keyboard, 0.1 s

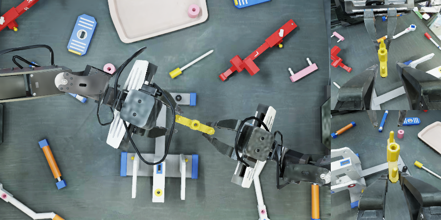R 97 712 -16, -81 50 30, 35 2 94, 13. L 26 665 4, 81 51 -30, -35 0 -94, 28. Camera 871, 2 100 3, 100 -2 0

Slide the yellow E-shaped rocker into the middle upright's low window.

R> d5 f3 s8 q1 x13 L> a4 r1 s2
